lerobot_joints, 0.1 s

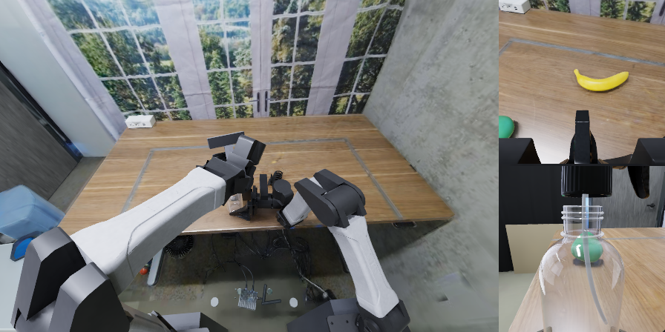R joints 25 141 61 80 -60 1, 380 87 15, 9 100 1, 100 -9 0, 59. L joints -36 92 75 -30 -42 -34, 383 89 184, 80 24 -55, 27 -96 -2, 27. Camera -3 49 637, 69 -5 -72, -7 -100 0
{"right_j1.pos": 24.6, "right_j2.pos": 140.7, "right_j3.pos": 61.2, "right_j4.pos": 80.2, "right_j5.pos": -60.4, "right_j6.pos": 0.8, "right_grip.pos": 79, "left_j1.pos": -36.0, "left_j2.pos": 92.5, "left_j3.pos": 75.4, "left_j4.pos": -30.0, "left_j5.pos": -41.5, "left_j6.pos": -34.3, "left_grip.pos": 37}

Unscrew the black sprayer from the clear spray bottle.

{"right_j1.pos": 24.6, "right_j2.pos": 140.7, "right_j3.pos": 61.3, "right_j4.pos": 80.2, "right_j5.pos": -60.4, "right_j6.pos": 0.6, "right_grip.pos": 24, "left_j1.pos": -36.9, "left_j2.pos": 91.4, "left_j3.pos": 74.3, "left_j4.pos": -29.5, "left_j5.pos": -41.6, "left_j6.pos": -34.8, "left_grip.pos": 0}
